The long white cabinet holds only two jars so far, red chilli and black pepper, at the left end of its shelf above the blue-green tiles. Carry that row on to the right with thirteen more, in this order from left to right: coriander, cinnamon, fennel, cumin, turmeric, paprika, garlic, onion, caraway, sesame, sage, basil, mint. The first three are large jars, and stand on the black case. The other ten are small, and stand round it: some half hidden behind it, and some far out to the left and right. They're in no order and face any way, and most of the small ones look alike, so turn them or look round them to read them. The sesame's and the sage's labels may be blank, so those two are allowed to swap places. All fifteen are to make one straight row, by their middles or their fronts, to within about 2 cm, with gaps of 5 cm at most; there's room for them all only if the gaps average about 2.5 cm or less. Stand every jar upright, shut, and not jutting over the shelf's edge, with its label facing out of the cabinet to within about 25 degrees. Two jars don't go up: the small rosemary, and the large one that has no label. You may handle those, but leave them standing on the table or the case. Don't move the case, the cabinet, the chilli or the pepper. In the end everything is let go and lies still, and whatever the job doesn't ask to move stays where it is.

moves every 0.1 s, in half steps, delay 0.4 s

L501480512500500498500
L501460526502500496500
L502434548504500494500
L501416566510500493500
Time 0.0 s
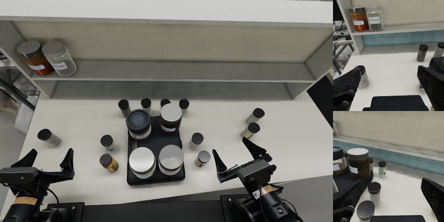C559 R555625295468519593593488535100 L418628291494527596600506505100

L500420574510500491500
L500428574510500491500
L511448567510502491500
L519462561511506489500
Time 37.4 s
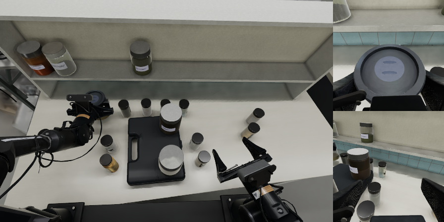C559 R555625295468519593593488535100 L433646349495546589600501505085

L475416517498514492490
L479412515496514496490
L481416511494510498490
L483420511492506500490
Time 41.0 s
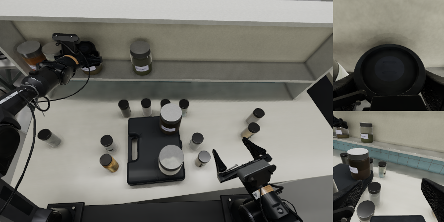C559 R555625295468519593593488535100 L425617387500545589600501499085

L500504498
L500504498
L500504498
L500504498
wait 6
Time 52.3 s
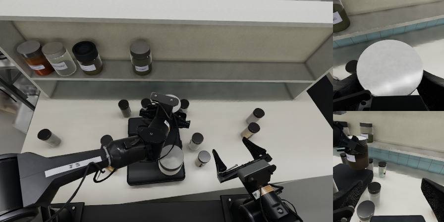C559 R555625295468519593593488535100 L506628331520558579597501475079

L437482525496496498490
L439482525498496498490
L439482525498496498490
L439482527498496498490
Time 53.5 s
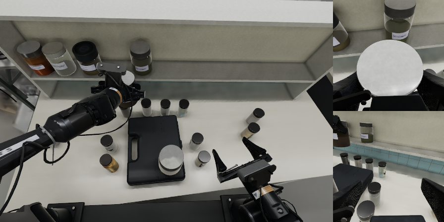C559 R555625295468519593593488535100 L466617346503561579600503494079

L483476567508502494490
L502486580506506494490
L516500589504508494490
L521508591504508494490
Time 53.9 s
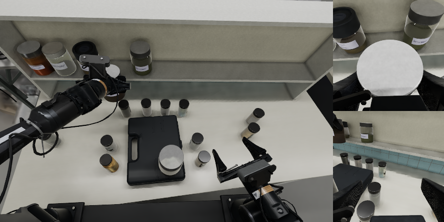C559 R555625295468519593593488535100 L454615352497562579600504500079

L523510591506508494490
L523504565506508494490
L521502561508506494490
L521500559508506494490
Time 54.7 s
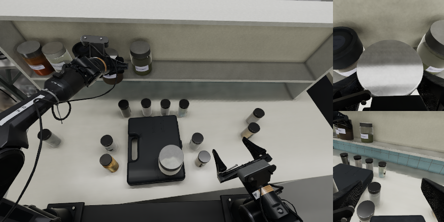C559 R555625295468519593593488535100 L450615373497561579600503502079

L520504533508506494490
L518504531508506494490
L518502531508506494490
L518502531508506496490
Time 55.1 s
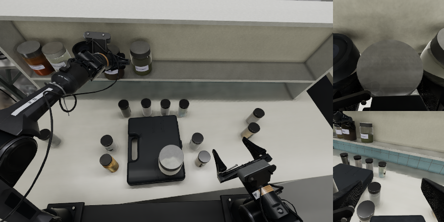C559 R555625295468519593593488535100 L450617379497561579600503502079

L516506531506506496490
L519506527506506494490
L517506521506506496490
L517506515504506494490
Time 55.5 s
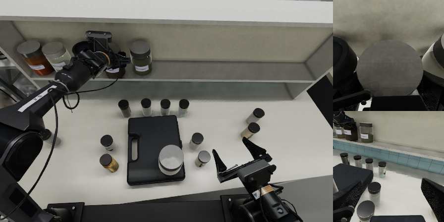C559 R555625295468519593593488535100 L451617382497561580600503501079

L517506513504506494490
L517506513504506496490
L517506513504506496490
L516506509504504496490
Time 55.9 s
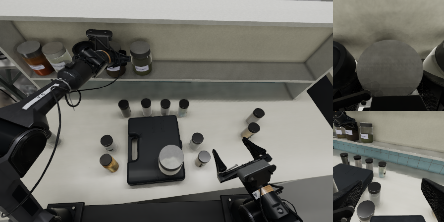C559 R555625295468519593593488535100 L451618384497560580600503501079

L510506505
L506506502
L502506500
L500504498
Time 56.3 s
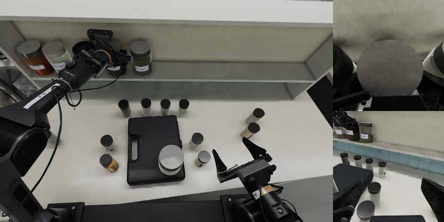C559 R555625295468519593593488535100 L452618385499559581600502500079

L498504498
L498504498
L498504498
L498504498
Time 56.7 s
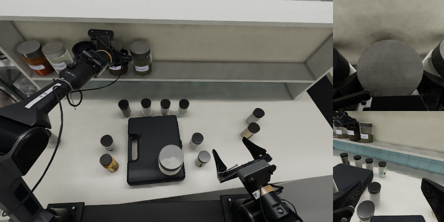C559 R555625295468519593593488535100 L453618386500558582600501499079

L498504498
L498504498
L500504498
L500504498
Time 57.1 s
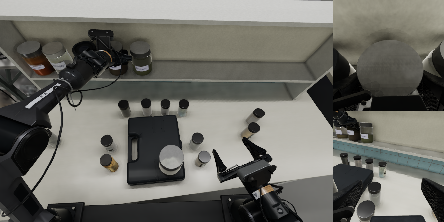C559 R555625295468519593593488535100 L453618386500557582600501499079

hold
hold
hold
L498502498498500500519
L498502498498500500519
L500502500498500502516
L500500500
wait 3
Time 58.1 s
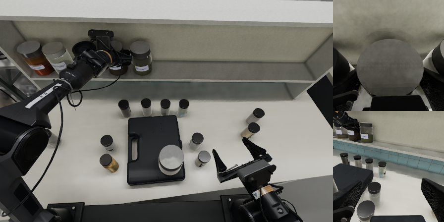C559 R555625295468519593593488535100 L453618386500557582600501499096

R495484510498500504470 L499490480
R491468520496500506470 L500482460500500498500
R484446537493500512482 L501474440
R477432551495502516500 L502466428500500500500
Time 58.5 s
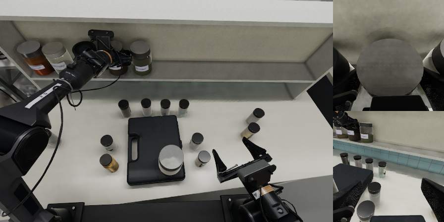C559 R555625295468519593593488535100 L453618386500558582600501499096

R475434561495502516500 L502464424
R475442565495502516500 L500466422498498502500
R475460557493502514500 L490470423
R478474547491500512500 L482472423
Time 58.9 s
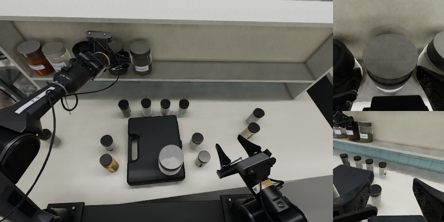C559 R554622298468523592593491535071 L452615380500558581600501499096

R481498525486498505500 L463478430
R482514505482496501500 L453482436500496498500
R483536483472494495500 L443486443
R486554469464494490500 L435488449502496498500
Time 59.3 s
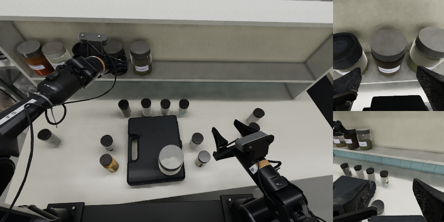C559 R550614307468526591594499534071 L452609368500559581600502499096

R486566461459494488500 L432486453504496498500
R486570455461496484500 L436486453506496498500
R490568453463498482500 L438484453508496498500
R496566456467502480500 L440484451508496498500
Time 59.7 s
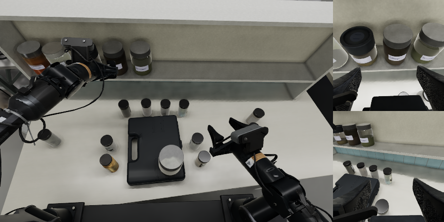C559 R547617308465535587593503536071 L445606357499559581600501501096

R500562462471506481500 L438486451508496498500
R502560464475506481500 L438486453510494499500
R500560462477506483500 L438488453510492501500
R498564458477506481500 L438488453510492501500
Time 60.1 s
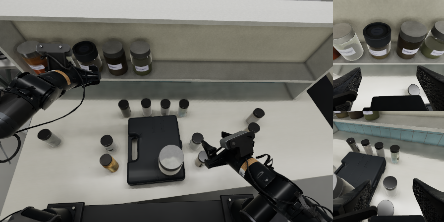C559 R544628300464556574591505541071 L433603349496558582600500505096

R501562474487510485500 L438488453512492501500
R504556492495512488500 L438488451512490501500
R508534504500510492500 L438488451514488501500
R508516506502504494500 L439488449514488503500
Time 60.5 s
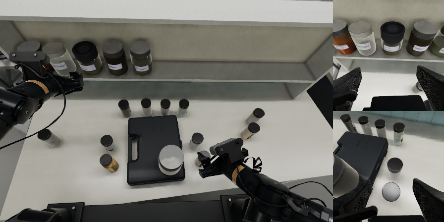C559 R541637293469570565591503541071 L423601340492555583600500509096

R504506502 L442490453514488503500
R504506500 L452490460512488505500
R504504500 L460490466512488503500
R504504502 L473492479508492502500
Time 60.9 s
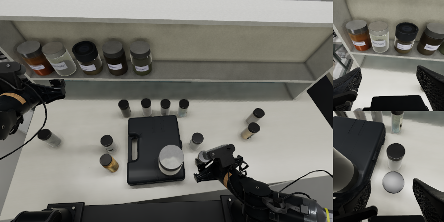C559 R541645291476574562593500535071 L412600332487550585599500516096

R504504502 L477494483508494502500
L481496485508494502500
L481496483508494502500
L483496485506494502500
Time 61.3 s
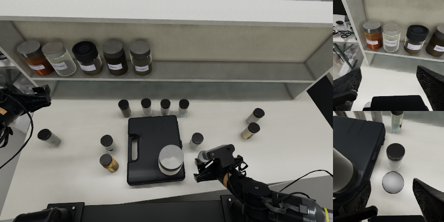C559 R541645291476574563593499536071 L404599325480546587598500522096

L483494487506494502500
L485494489506494502500
L485496489506494502500
L485496489506496500500
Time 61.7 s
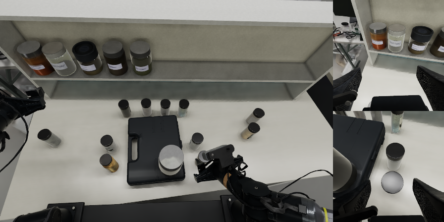C559 R542645291477574563593498537071 L402598322478544587597501525096

L488496493506496500500
L494498498
hold
hold
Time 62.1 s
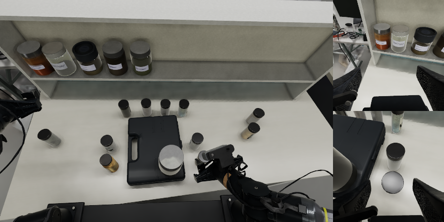C559 R541645291476574563593499537071 L399598320475542587596501527096

hold
hold
hold
hold
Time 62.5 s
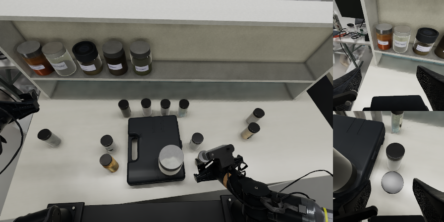C559 R541645291477574563593499536071 L398598319474542587596501529096

hold
hold
hold
R498508508502502502500
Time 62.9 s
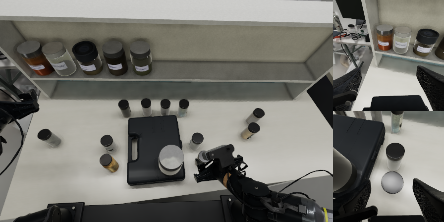C559 R541645291477574563593499536071 L398597319473541587596501529096

R497516516504502502500
R495530520
R493540518502498504500
R491540516498498504500
R489534513496496502500
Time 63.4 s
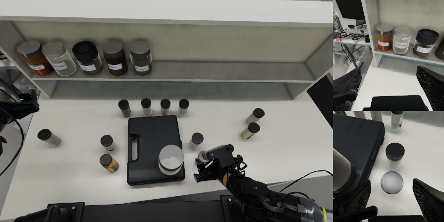C559 R542646291477574563593498536071 L398597319473540588596500529096

R490526509
R494524506494498500500
R498518502
R500514500494500502500
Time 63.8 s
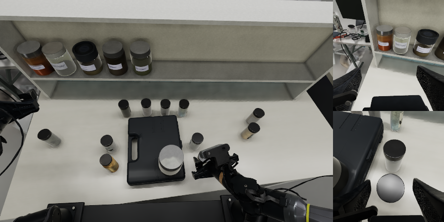C559 R541652294477574564593498537071 L398597319473540588596500529096

R502512500
R502510500
R500506500498502500500
hold
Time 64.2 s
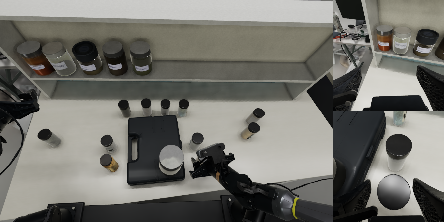C559 R540656295475576561592499539071 L398597319473540588596500529096

R500500502498502500460
R500500502500502500460
R500498502500502502460
R498496504500502502460
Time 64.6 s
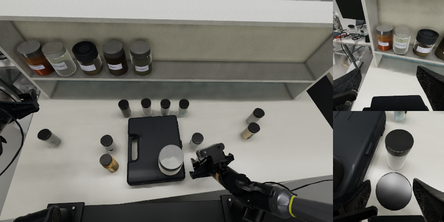C559 R540658295475577559592500539071 L398597319473540588596500529096

R500496504502500500460
R498496502502500500460
R498490504504502502490
R498484504
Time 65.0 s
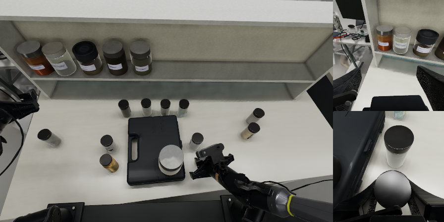C559 R540659294476578558592499539042 L398597319473540588596500529096

R500474506508502502490
R500466506510502503490
R502460506510502501490
R502458506508502500490
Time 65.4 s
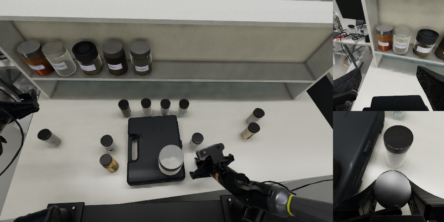C559 R540659294476578558592500538042 L398597319473540588596500529096

R502458504
R502458502502502498490
R500470500
R500484500
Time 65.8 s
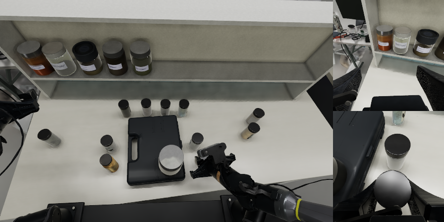C559 R540655295476576560593500537042 L398597319473540588596500529096

R500492500
R500492502
R498492502
R498492502
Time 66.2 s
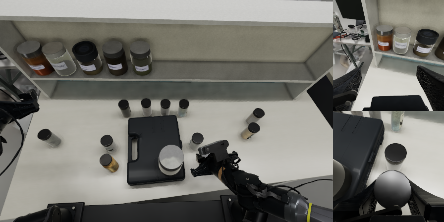C559 R540650295477576561593499536042 L398597319473540588596500529096

R498494502
R498496500
hold
hold
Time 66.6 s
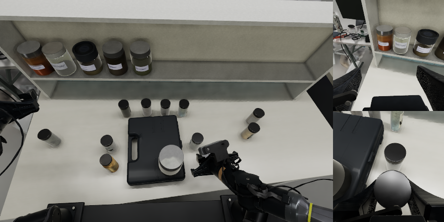C559 R540649295477576561593499536042 L398597319473540588596500529096

hold
hold
R520490509500508498490
R537480518500516494490
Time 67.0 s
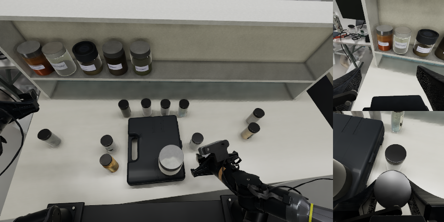C559 R540649295477575562593499536042 L398597319473540588596500529096

R553468531500524492490
R562462537501528490490
R556456547501526490490
R549454553500524492490
R539458558498520494490
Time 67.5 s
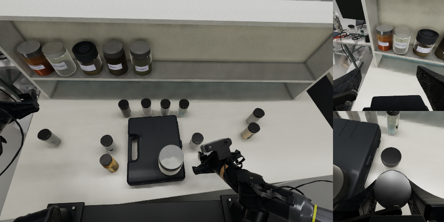C559 R543646297481575563595498532042 L398597319473540588596500529096

R531462564498518496490
R527468567498516496490
R522470571498516498490
R520470573500514502490
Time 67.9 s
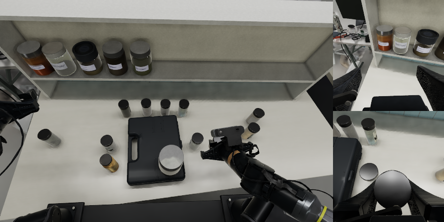C559 R552638305494574567599493516042 L398597319473540588596500529096

R518470575500512504490
R518468577500510504490
R516468577500510504490
R518470579500510506490
